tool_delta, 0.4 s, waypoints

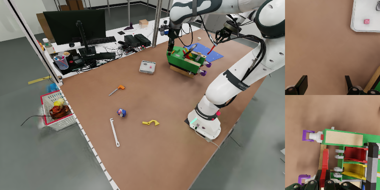R 639 427 995, -31 95 -1, -84 -26 47, 10. L 232 454 864, 0 100 -1, 13 1 99, 64. Camera 752, 5 74 67, 100 -7 0

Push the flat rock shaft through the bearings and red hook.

R509502513505498469490 L567468533503503480501
